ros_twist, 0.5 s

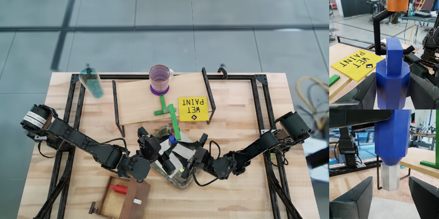R -54 -31 180, 49 87 -1, 87 -49 1, 39. L -48 -9 248, 61 -77 -20, -78 -62 1, 32. Camera -312 4 1072, 43 1 -91, 1 -100 -1

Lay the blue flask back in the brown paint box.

right_twist: {linear: {x: -0.029, y: -0.049, z: 0.000}, angular: {x: 0.00, y: 0.00, z: 0.00}}
right_gripper: {position: 0.040}
left_twist: {linear: {x: 0.000, y: 0.000, z: 0.000}, angular: {x: 0.00, y: 0.00, z: 0.00}}
left_gripper: {position: 0.020}
